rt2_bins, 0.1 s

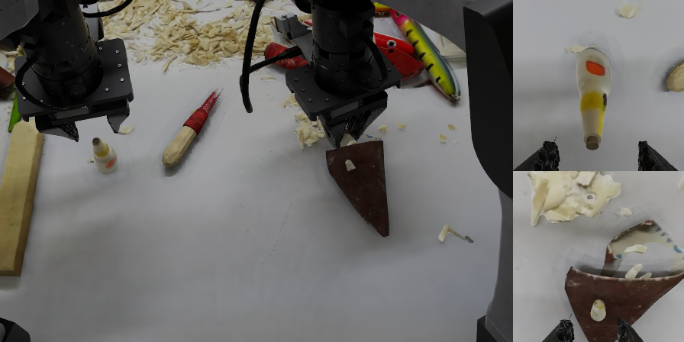R 267 -99 58, -21 -9 -97, 40 -92 0, 23. L 251 163 110, -1 -1 -100, 21 -98 1, 40. Camera -112 -1 739, 44 0 -90, -1 -100 0

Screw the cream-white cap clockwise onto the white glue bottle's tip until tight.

0 127 127 126 128 128 127 195 128 128 125 128 128 129 147
